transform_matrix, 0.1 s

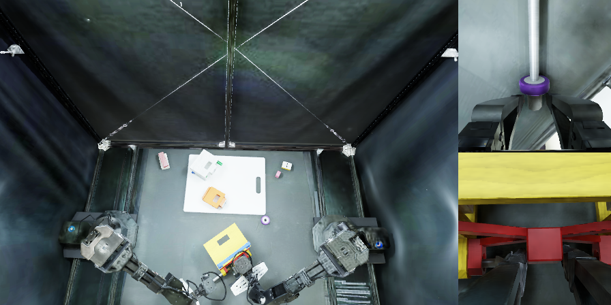R -102 -51 55, 57 42 -71, 59 -81 0, 22. L -237 141 22, -1 4 -100, -81 -58 -1, 29. Camera -177 10 1254, 42 -2 -91, 2 -100 3
right matrix: 0.575 0.585 0.571 -0.102 0.413 -0.811 0.415 -0.051 0.706 -0.003 -0.708 0.055; gripper: 0.022
left matrix: 0.584 -0.812 -0.010 -0.237 -0.811 -0.584 0.039 0.141 -0.038 -0.015 -0.999 0.022; gripper: 0.029

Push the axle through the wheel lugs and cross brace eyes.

right gripper: 0.000
left matrix: 0.585 -0.810 0.042 -0.238 -0.809 -0.587 -0.033 0.146 0.051 -0.014 -0.999 0.024
